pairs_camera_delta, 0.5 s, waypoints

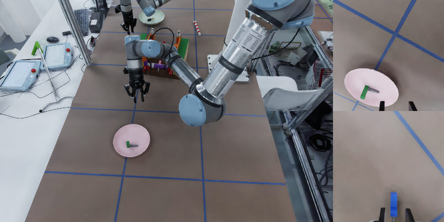R -275 -604 1571, 0 58 82, 69 -59 42, 34. L -149 -59 1106, 5 93 37, 90 -20 39, 40. Camera 1026, 0 -58 -82

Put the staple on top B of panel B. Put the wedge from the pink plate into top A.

R: position x=+0 y=+6 z=+9 grip=-1 | L: position x=-58 y=+174 z=-29 rotation rx=-11.2 ry=+18.8 rz=+4.6 grip=+1
